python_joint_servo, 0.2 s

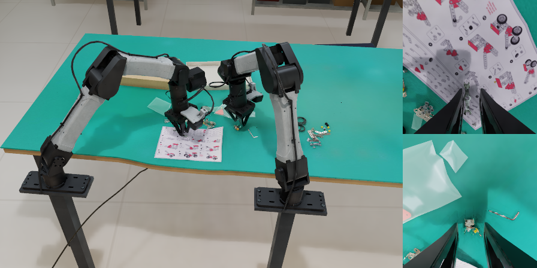R joints 28 115 80 -52 9 70, 345 -203 36, 11 -11 -99, -67 -75 1, 37. L joints -50 134 110 -66 10 78, 271 -6 33, -12 -11 -99, -79 61 3, 25. Camera -774 -169 927, 75 7 -65, 9 -100 0
right.servo_j([0.496, 2.012, 1.394, -0.906, 0.157, 1.220])
right.gripper.move(0.037)
left.servo_j([-0.869, 2.347, 1.927, -1.146, 0.170, 1.353])
left.gripper.move(0.025)

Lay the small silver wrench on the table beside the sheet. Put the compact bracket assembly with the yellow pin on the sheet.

right.servo_j([0.499, 2.029, 1.360, -0.851, 0.162, 1.251])
right.gripper.move(0.036)
left.servo_j([-0.867, 2.353, 1.887, -1.072, 0.177, 1.344])
left.gripper.move(0.024)
